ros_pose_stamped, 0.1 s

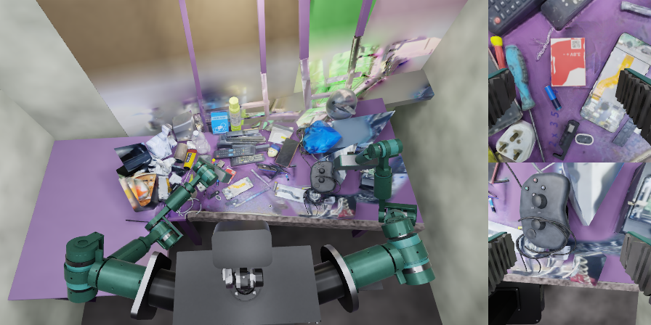R 440 -451 255, 26 0 -97, -1 -100 -1, 80. L 521 99 107, 34 -24 -91, -58 -82 0, 80. Camera -119 -9 1429, 46 0 -89, -4 -100 -2
right_pose: {position: {x: 0.4400, y: -0.4512, z: 0.2547}, orientation: {x: -0.992, y: 0.008, z: -0.130, w: 0.002}}
right_gripper: {position: 0.0800}
left_pose: {position: {x: 0.5207, y: 0.0990, z: 0.1073}, orientation: {x: 0.931, y: -0.297, z: 0.201, w: 0.064}}
left_gripper: {position: 0.0799}

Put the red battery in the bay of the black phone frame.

right_pose: {position: {x: 0.4402, y: -0.4512, z: 0.2548}, orientation: {x: -0.991, y: 0.008, z: -0.130, w: 0.002}}
left_pose: {position: {x: 0.5389, y: 0.0868, z: 0.0624}, orientation: {x: 0.926, y: -0.287, z: 0.234, w: 0.071}}
left_gripper: {position: 0.0711}
